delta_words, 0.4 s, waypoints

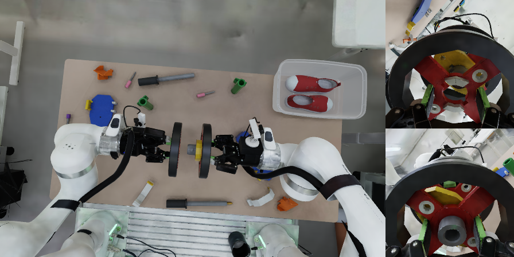R 36 609 -39, -100 0 8, 6 70 71, 58. L -53 611 -35, 99 5 -11, 11 -73 68, 58. Camera 819, 0 100 5, 100 0 0

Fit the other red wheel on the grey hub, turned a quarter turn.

R right 0 close 40 L right 10 up 4 away 3 tipnear 2 ccw 2 tipright 3 close 40
